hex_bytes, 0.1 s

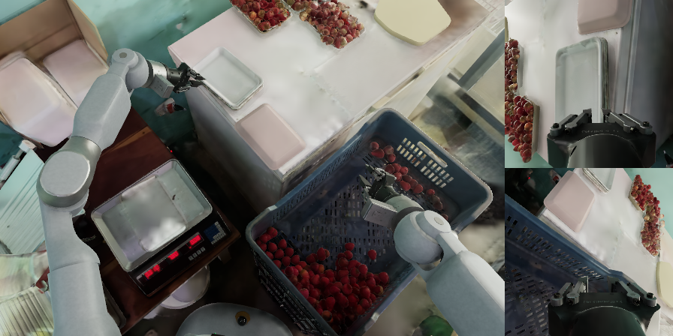R 289 898 339, -9 68 72, 34 -66 67, 30. L -160 1017 698, 55 74 40, -51 67 -54, 15. Camera 1283, 0 93 36, 100 0 0

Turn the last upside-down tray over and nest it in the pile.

800800800800800800B3585C7EC7C27FB7E28B973B
